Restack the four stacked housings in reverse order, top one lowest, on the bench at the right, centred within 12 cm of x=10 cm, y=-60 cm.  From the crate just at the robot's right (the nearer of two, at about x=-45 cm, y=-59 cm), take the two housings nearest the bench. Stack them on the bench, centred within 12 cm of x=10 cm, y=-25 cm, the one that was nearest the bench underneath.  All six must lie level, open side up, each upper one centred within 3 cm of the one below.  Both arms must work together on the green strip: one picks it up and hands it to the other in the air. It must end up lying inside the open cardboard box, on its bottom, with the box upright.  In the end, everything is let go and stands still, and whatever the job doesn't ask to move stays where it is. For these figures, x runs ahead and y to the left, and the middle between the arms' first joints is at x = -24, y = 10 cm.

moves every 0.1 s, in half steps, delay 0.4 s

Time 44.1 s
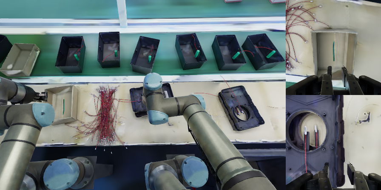C565 R509710325500600500520500402039 L376679326496597526401500484023

R501508498498500499474
R500502500498500499479
R500502500500500500493
hold
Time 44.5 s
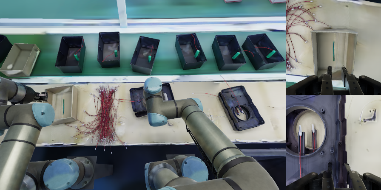C565 R510718326500600500520500402026 L376679326496597526401500484023

hold
hold
hold
R501482498
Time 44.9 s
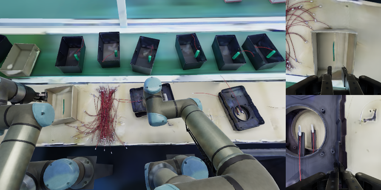C565 R510719326500600500520500402004 L376679326496597526401500484023

R501466498
R522448503500508500496
R541446507500518500496
R584456513500534500496
R610470514503544500496
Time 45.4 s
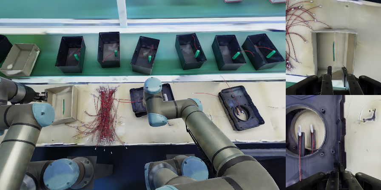C565 R510718325500600500520500402004 L376679326496597526401500484023

R638478516503554500496
R643478515501556498496
R648476516500558500496
R646478515500556500496
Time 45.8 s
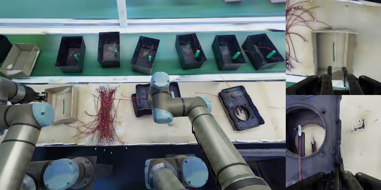C565 R517710326500600499510499401004 L376679326496597526401500484023

R648478516502558501496
R647480517500556500496
R649486517500558500496
R649490517501558498496
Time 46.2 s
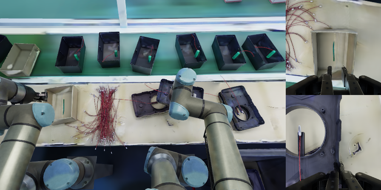C565 R545706329500600500471500404004 L376679326496597526401500484023

R651494515501558498496
R649494517501558498496
R651496515500558500496
R652496516500558500496
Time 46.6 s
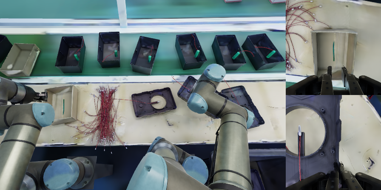C565 R572703331499600500439499421004 L376679326496597526401500484023

R639498514500552500496
R625498514501548498496
R589498509501534498496
R563496508501524498496
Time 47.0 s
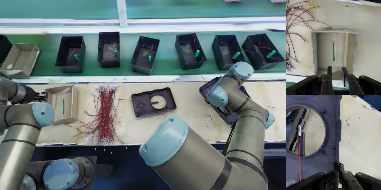C565 R599702334500600500415500448004 L376679326496597526401500484023

R529498503500510500496
R513500502
hold
hold
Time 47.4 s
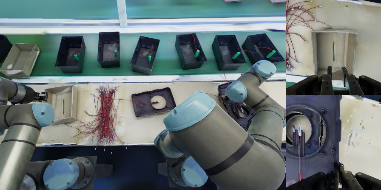C565 R619702336500600500404500473004 L376679326496597526401500484023

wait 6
R512502501
R525504503
R541514504
R548524504
R538532502
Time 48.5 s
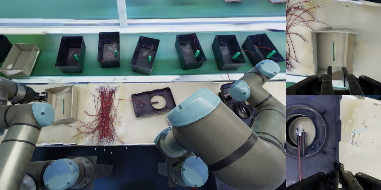C565 R621702336500600500403500476004 L376679326496597526401500484023

R520532502
R504526501
R498522499
R498512499500500500535
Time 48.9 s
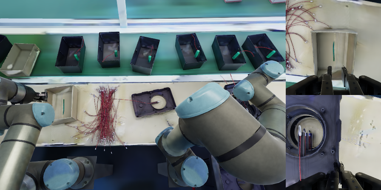C565 R628705337500600500403500476004 L376679326496597526401500484023

R498506499500500500535
R498502499500500500535
R497502498499500502525
R497502498499500502513
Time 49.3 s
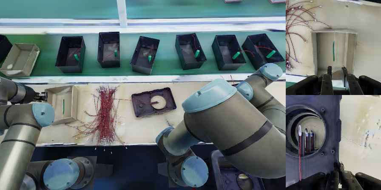C565 R630709337500600500403500476004 L376679326496597526401500484023

hold
hold
hold
R500482500
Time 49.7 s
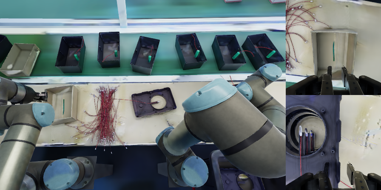C565 R630709337500600500403500476038 L376679326496597526401500484023

R500464500
R491442499501498498500
R482432497501496498500
R449448493500482500500
R421472491500470500500
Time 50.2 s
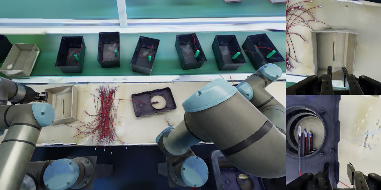C565 R630708337499600500403499476039 L376679326496597526401500484023

R379500484500454500500
R362510481500448500500
R350518480500442500500
R351520479500442500500
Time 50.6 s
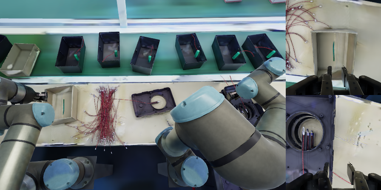C565 R625698336500600500405500470039 L376679326496597526401500484023

R351522479500444500500
R351522479500444500500
R350522480500444500500
R351522479500444500500
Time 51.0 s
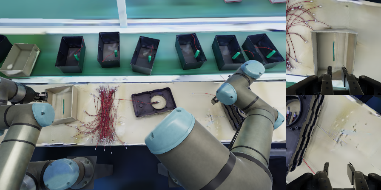C565 R601700333500600500419500441039 L376679326496597526401500484023

R351522479500446500500
R351522479500446500500
R351522479500444500500
R351524479500444500500
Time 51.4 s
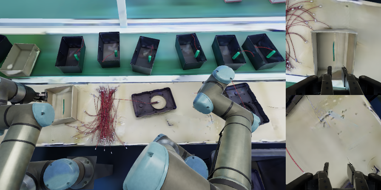C565 R574704329500600500445500416039 L376679326496597526401500484023

R352524477500444500500
R351524476500444500500
R364522478499448502500
R377520480499454502500
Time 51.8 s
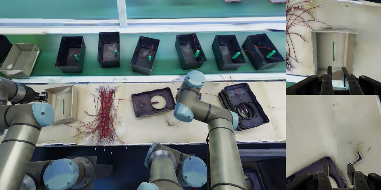C565 R547708326500600500477500403039 L376679326496597526401500484023

R413514488500468500500
R437508492500478500500
R472504498500490500500
R487500498
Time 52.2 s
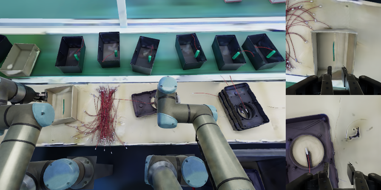C565 R524712322500600500507500400039 L376679326496597526401500484023

hold
hold
hold
hold
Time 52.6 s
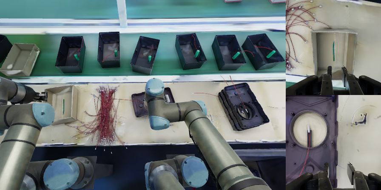C565 R511713321500600500523500403039 L376679326496597526401500484023

R504514498
R510526500
R513544502
R515552503
R509556501
R504554501
R500540500500500500482
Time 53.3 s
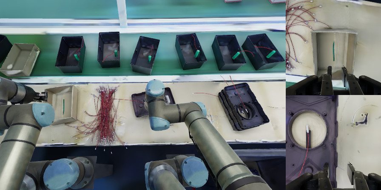C565 R512716321500600500524500403039 L376679326496597526401500484023

R500532500500500500482
R500514500500500500461
R500508500500500500475
R500500500500500500479
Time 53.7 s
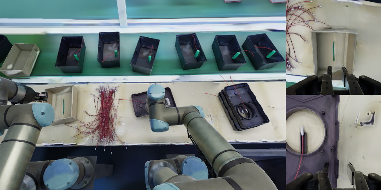C565 R514726321500600500524500403039 L376679326496597526401500484023

R500500500500500500493
hold
hold
R501482498
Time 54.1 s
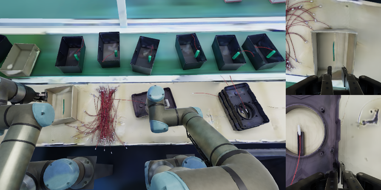C565 R514728321500600500524500403006 L376679326496597526401500484023

R503466500
R523442506500510500496
R544432511500518500496
R585426515501536498496
R609430518501546498496
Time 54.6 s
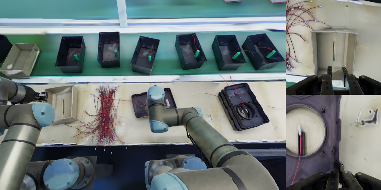C565 R514727321500600500524500403004 L376679326496597526401500484023

R630432520501554498496
R632430521502554501496
R634430521502554501496
R634430521500556500496
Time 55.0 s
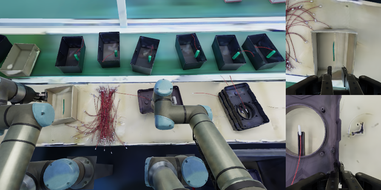C565 R523715322500600499510499400004 L376679326496597526401500484023

R636438522500556500496
R639444522501556498496
R644460521501558498496
R646472522500560500496
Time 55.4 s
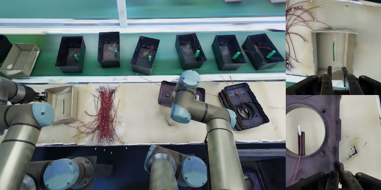C565 R544705325500600500480500402004 L376679326496597526401500484023

R650488520500562500496
R649494521500562500496
R649498521500562500496
R650496522500562500496
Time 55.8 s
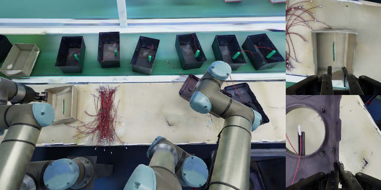C565 R569695329500600500447500415004 L376679326496597526401500484023

R638496519500556500496
R627498518500552500496
R590498512500536500496
R564500510501526498496
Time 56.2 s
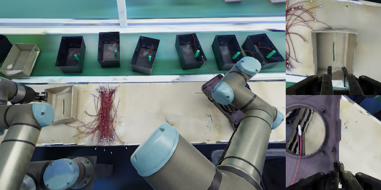C565 R599693333500600500416500446004 L376679326496597526401500484023

R528498505501510498496
R515498503
hold
hold
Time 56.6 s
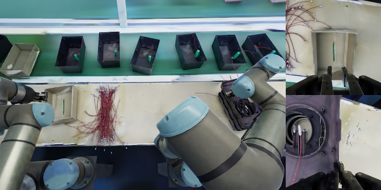C565 R619693335499600500404499472004 L376679326496597526401500484023

hold
R513502502
R525506503
R543516505
R549524507
R538530505
